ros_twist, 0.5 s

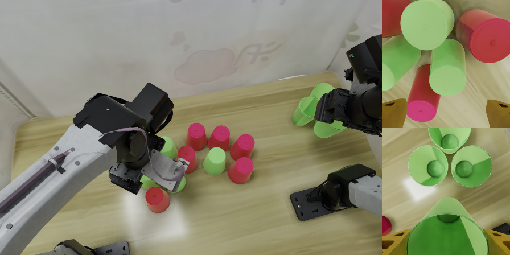R 154 -319 170, 23 -11 -97, -50 -87 -2, 58. L 168 126 125, 0 0 -100, -77 64 0, 69. Camera -5 61 713, 37 -10 -92, -25 -97 0

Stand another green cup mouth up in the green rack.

right_twist: {linear: {x: 0.019, y: -0.005, z: -0.140}, angular: {x: -0.01, y: -0.03, z: 0.00}}
right_gripper: {position: 0.048}
left_twist: {linear: {x: 0.000, y: -0.003, z: -0.091}, angular: {x: -0.01, y: -0.01, z: 0.00}}
left_gripper: {position: 0.070}
